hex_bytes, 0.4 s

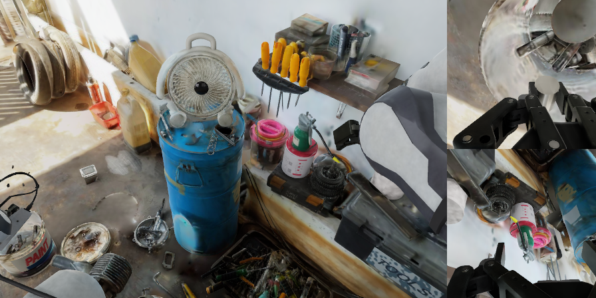R 290 411 471, -5 87 49, -100 -2 -6, 88. L -736 970 638, -11 90 43, -45 33 -83, 26. Camera 1150, 2 67 74, 100 -2 0

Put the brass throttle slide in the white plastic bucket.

80080080080080080000087187C9538037FE809FED
